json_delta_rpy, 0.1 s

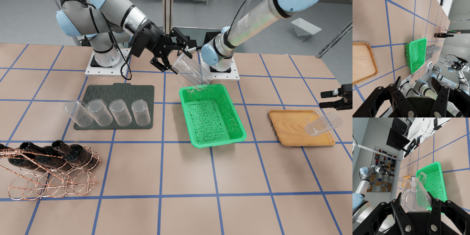R 396 76 350, 31 81 -51, 12 -56 -82, 73. L 510 565 310, -28 -72 -63, 4 -67 74, 87. Camera 819 22 710, -50 6 -86, 2 100 6

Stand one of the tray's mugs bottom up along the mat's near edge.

{"right": {"position": {"x": -13.5, "y": -25.9, "z": -16.7}, "rotation": {"roll": -5.7, "pitch": 0.0, "yaw": 2.4}, "grip": 0.38}, "left": {"position": {"x": -2.0, "y": 29.2, "z": -15.8}, "rotation": {"roll": 5.8, "pitch": -1.5, "yaw": 1.4}, "grip": 1.00}}
